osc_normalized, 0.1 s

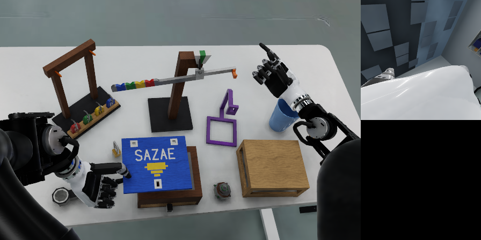R 614 -150 196, 55 45 71, 81 -9 -58, 94, tips -44 97 190, -35 204 195, -49 123 148, -68 130 137, -88 137 128. L 313 201 77, 30 -91 -28, -9 27 -96, 6, tips 36 119 188, 39 164 199, 43 125 148, 65 130 140, 85 134 133. Camera 21 201 850, 50 -15 -86, -7 -99 13

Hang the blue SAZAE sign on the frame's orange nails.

[0.000, 0.000, 0.000, 0.000, 0.000, 0.000, -1.00, 0.000, 0.000, 0.000, 0.000, 0.000, 0.000, 0.000, 0.000, 0.000, 0.000, 0.000, 0.000, 0.000, 0.000, 0.000, 0.001, 0.009, 0.001, -0.001, -0.003, 0.003, 1.00, 0.000, 0.000, 0.000, 0.000, 0.000, 0.000, 0.000, 0.000, 0.000, 0.000, 0.000, 0.000, 0.000, 0.000, 0.000]
